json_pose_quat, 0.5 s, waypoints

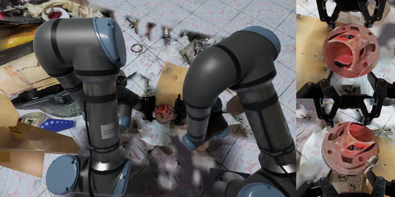R 349 -54 88, 0 53 -85, 100 -3 -1, 77. L 350 49 90, -1 -54 -84, -100 1 0, 76. Camera 78 1 1002, 37 11 -92, 13 -99 -7
{"right": {"position": [0.349, -0.054, 0.088], "rotation": [0.195, -0.690, -0.670, -0.193], "gripper": 0.077}, "left": {"position": [0.350, 0.049, 0.090], "rotation": [0.198, 0.676, -0.682, 0.196], "gripper": 0.076}}

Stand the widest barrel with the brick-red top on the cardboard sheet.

{"right": {"position": [0.494, -0.133, 0.085], "rotation": [0.243, -0.508, -0.813, -0.149], "gripper": 0.076}, "left": {"position": [0.452, -0.050, 0.091], "rotation": [0.150, 0.815, -0.503, 0.244]}}
